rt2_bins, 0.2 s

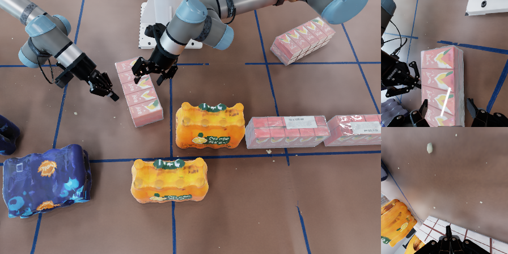R 376 -208 37, 42 61 -67, -87 7 -49, 0. L 340 -92 69, 16 -50 -85, -25 81 -53, 88. Camera 852 -4 791, -42 7 -90, 6 100 5

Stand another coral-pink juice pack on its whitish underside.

0 125 136 129 128 128 128 254 131 120 129 128 128 128 1
